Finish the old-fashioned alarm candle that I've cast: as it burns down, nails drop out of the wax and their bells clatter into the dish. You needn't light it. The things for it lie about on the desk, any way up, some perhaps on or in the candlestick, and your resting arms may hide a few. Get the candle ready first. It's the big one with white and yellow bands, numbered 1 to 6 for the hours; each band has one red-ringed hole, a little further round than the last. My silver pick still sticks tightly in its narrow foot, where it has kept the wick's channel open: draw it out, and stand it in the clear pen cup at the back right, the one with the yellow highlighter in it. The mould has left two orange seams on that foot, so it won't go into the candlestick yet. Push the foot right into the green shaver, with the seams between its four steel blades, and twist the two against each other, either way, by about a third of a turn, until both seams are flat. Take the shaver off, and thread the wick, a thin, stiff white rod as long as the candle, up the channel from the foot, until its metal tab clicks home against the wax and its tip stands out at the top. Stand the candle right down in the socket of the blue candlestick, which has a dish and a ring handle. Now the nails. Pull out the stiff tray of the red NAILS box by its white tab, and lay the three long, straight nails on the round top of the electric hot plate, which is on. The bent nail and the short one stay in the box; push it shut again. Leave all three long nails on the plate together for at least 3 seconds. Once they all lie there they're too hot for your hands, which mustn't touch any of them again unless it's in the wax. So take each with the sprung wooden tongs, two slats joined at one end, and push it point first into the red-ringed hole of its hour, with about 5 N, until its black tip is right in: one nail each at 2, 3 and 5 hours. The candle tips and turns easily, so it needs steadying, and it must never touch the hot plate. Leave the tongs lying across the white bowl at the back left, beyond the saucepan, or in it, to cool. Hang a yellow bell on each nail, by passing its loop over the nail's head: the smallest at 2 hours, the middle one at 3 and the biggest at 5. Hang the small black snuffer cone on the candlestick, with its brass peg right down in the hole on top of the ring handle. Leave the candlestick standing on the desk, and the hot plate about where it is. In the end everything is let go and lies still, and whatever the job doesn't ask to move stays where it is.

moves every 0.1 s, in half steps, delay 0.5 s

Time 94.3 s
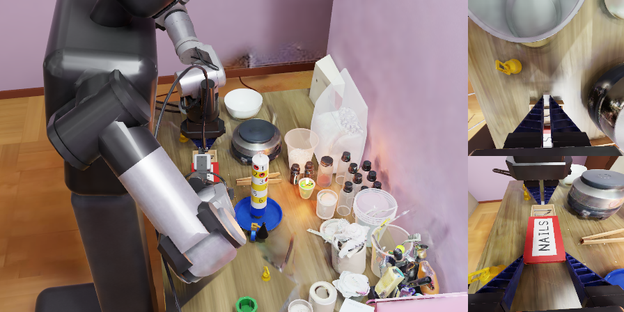C542 R482774521494557582600500507076e489694409 L479775563499598520600500507012e452677604

L497500517e487498505
L498500514e488500504
L498500514
L498500514
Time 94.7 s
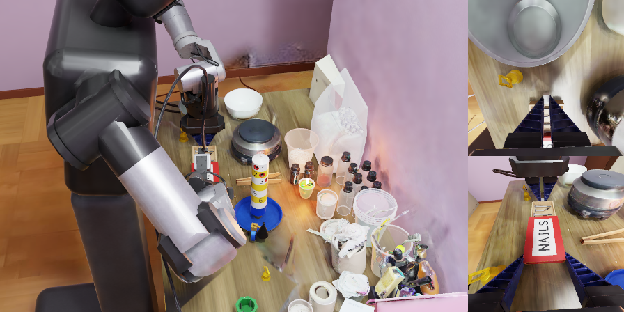C542 R481774521494557582600500507076e489694409 L478775568499598520600500507012e450675606

L498500514
L500500509
L500502504501500502514
L499502503500500500514
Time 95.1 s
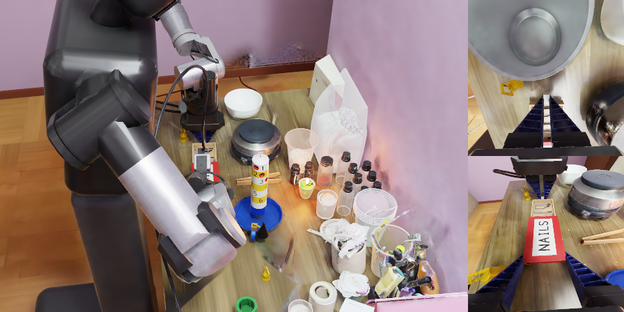C542 R481774521494557582600500507076e489694409 L478775571499598520600500507012e448673607

L500500500500500500511
hold
hold
hold
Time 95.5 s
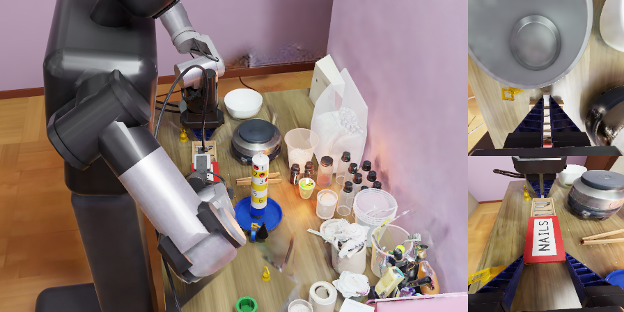C542 R481774521494557582600500507076e489694409 L478775572498598520600500507013e448672608

hold
hold
hold
hold
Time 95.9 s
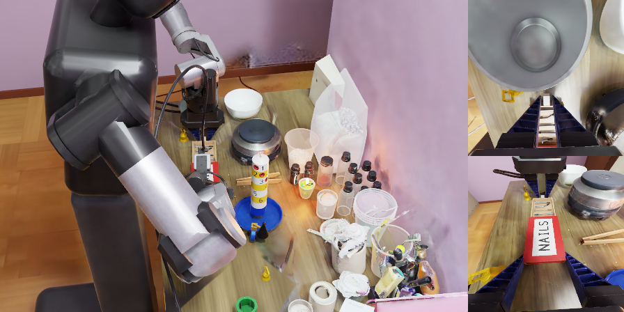C542 R481774521494557582600500507076e489694409 L478775572498598521600500507024e448671608

hold
L502476499500490500500
L501450497500482500500
L506464499501474497500
L504488496501468497500
L502498495500466500500
L503498496500464500500
L501498497500464500500
L500498496501464502500
L503500496501464502500e492520493
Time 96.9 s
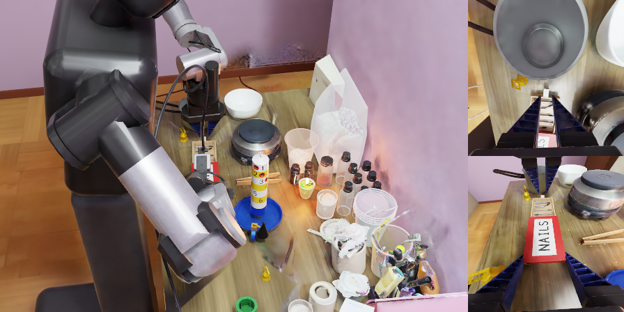C542 R481774521494557582600500507076e489694409 L478768571495598520597500526024e448670609

L504500496500464500500e488520495
L500498496500464500500
L501498497500464500500
L501500497500464500500
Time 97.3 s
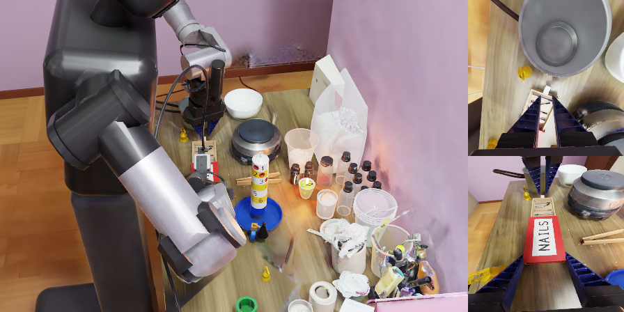C542 R481774521494557582600500507076e489694409 L478768570489598518586500551024e448672608

L501500497500464500500
L500498496500464500500
L501498497500464500500
L502498495500466500500
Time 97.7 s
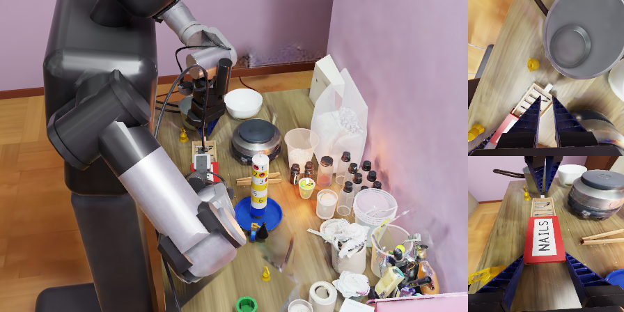C542 R481774521494557582600500507076e489694409 L479767569485598514569500572024e447675607

L502498495501464502500e490516494
L500500496501464502500e488516495
L501500497500464500500
L501498497500464500500
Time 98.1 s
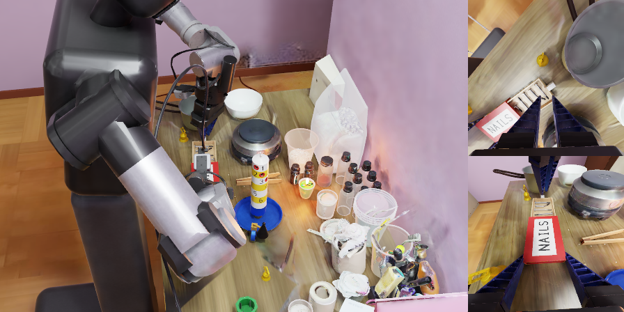C542 R481774521494557582600500507076e489694409 L479767568482598509547500588024e446676606

L502498495500464500500
L502500495500464500500
L502500495500464500500
L501500497500480500500
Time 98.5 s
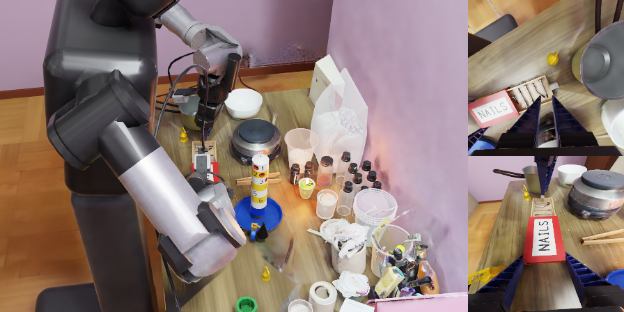C542 R481774521494557582600500507076e489694409 L479766566479598505522500598024e445678605

hold
hold
hold
L494514501500498500486
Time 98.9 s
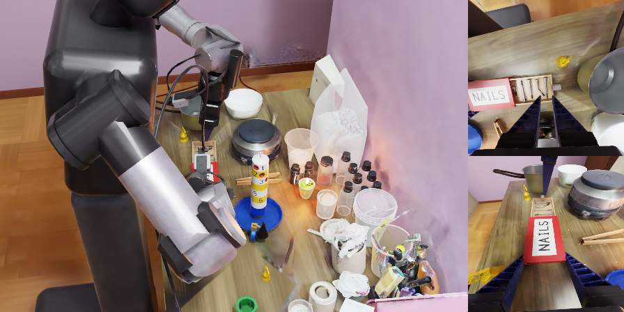C542 R481774521494557582600500507076e489694409 L479766565479598499495500600024e443679605

L492522502500496500486
L487524502500496500492
L492516502
L494512501e487518491
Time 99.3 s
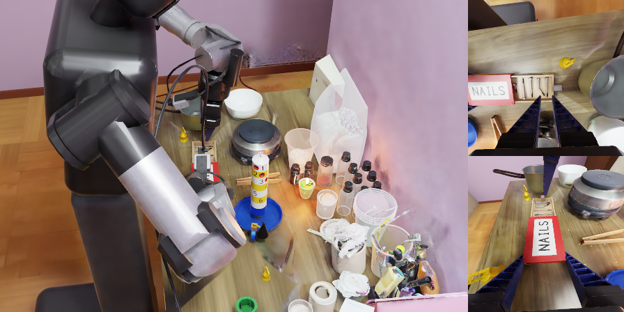C542 R481774521494557582600500507076e489694409 L480766565479598499493500600024e442680605

L498512501e490520489
L498514501
L500512504
L499510503
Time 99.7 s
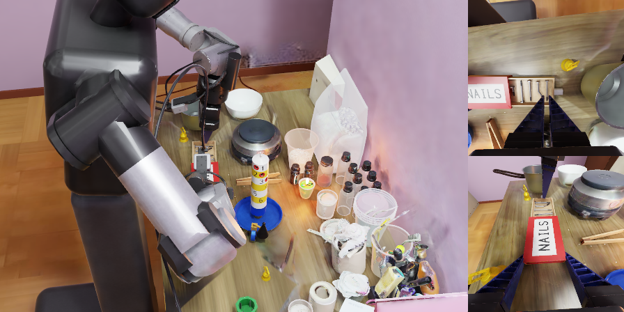C542 R481774521494557582600500507076e489694409 L478770565479598498491500600011e441681605

L498510501
L498512501
L498508501500500500489e494512492
L498502501500500500489e495510494
